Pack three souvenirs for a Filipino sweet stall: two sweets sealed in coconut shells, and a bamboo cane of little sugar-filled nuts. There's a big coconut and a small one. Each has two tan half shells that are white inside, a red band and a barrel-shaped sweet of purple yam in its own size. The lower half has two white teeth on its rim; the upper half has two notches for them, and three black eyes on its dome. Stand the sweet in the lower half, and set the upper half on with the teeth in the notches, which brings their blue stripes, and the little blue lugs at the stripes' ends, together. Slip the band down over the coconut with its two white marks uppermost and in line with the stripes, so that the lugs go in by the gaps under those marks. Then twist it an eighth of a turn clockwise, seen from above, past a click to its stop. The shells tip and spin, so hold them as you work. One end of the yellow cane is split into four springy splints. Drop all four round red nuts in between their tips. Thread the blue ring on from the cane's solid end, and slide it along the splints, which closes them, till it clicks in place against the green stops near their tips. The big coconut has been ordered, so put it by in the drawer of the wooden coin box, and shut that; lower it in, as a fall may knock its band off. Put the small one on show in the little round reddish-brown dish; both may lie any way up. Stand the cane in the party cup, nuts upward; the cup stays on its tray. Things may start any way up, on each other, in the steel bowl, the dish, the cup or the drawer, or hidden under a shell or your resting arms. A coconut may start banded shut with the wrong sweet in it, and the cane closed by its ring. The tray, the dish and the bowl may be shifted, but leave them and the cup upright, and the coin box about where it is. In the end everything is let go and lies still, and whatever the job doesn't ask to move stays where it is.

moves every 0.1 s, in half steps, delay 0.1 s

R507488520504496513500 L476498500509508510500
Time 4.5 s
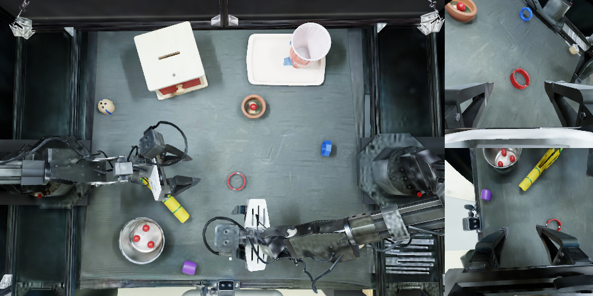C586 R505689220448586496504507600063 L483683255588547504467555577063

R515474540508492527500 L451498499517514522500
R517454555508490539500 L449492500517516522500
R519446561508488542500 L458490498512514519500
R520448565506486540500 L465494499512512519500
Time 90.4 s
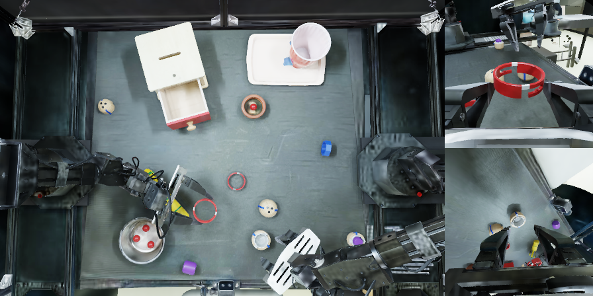C586 R525693203472596491434474429053 L489686228589514457543500590056

R430488488505478512500
R429492483505482509500
R420496480505480509500
R423498480505480509500
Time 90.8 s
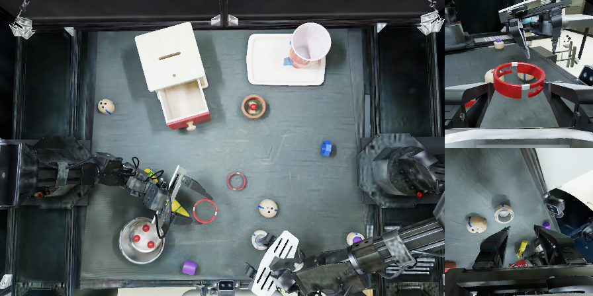C586 R513694200469595490447475419053 L489686228589514457543500590056

R422498481504482510500
R419500476502482509500
R416502475502482509500
R414502472504484510500
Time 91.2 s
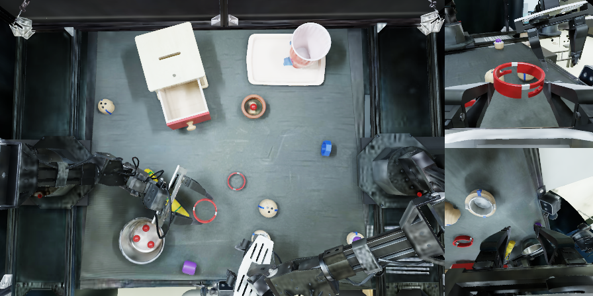C586 R501698195468594489460476412053 L489686228589514457543500590056

R415502474505484509500
R421498477504484507500
R439490485501488507500
R447486489501492507500
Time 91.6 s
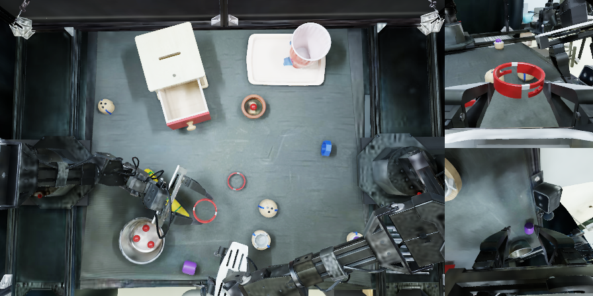C586 R489702190467594489470478407053 L489686228589514457543500590056

R450486489501492507500
R454484487501492507500
R459482493498494507500
R463480495498496507500
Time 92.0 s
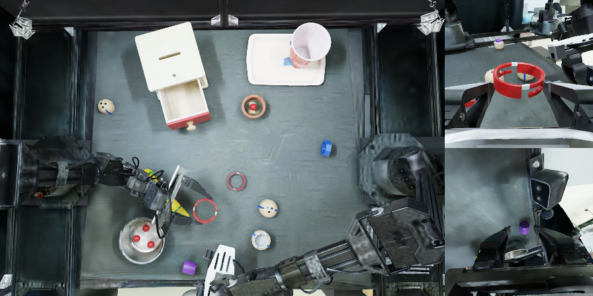C586 R483704188466593489475480405053 L489686228589514457543500590056

R469478498500498506500
R472476498500498506500
R473476497500496506500
R472478498500496506500
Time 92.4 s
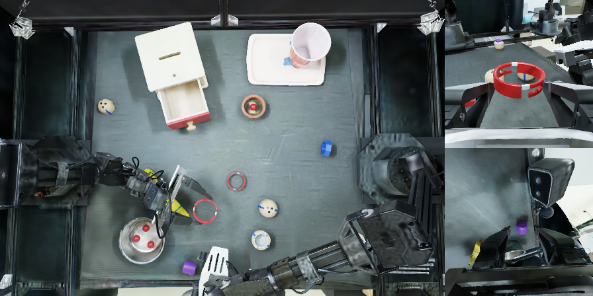C586 R480705187465593489478480405053 L489686228589514457543500590056

R472476498497498505500
R477472502497500505500
R483472502
R489470502
